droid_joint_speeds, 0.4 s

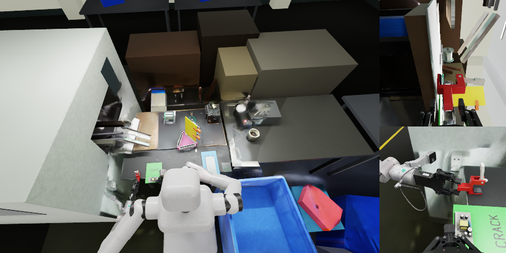R joints 28 18 -71 -100 20 24 28, 224 209 74, -8 90 -43, 100 9 0, 0. L joints 56 39 -4 -88 -117 12 -58, 238 371 19, 97 -26 -1, 1 -1 100, 39. Camera -110 -30 1330, 53 -2 -85, -6 -100 -2

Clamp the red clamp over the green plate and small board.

[0.00, 0.00, 0.00, 0.00, 0.00, 0.00, 0.00, 1.00, -0.07, -0.03, -0.01, -0.02, 0.01, 0.02, 0.09, 0.43]
